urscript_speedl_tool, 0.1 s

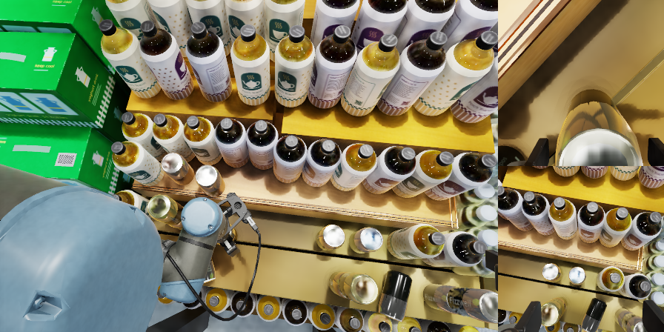R 301 381 12, -2 92 38, 100 0 6, 88. L -142 853 90, 0 100 0, 61 0 -79, 86. Camera 950, -7 94 33, 100 8 0

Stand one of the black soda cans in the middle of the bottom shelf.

speedl(in_tool([-0.123, -0.079, 0.224, 0.19, -0.40, -0.55]), a=5) # right
rq_move(0) # right
speedl(in_tool([0.002, -0.001, -0.020, 0.00, 0.00, 0.00]), a=5) # left
rq_move(125) # left
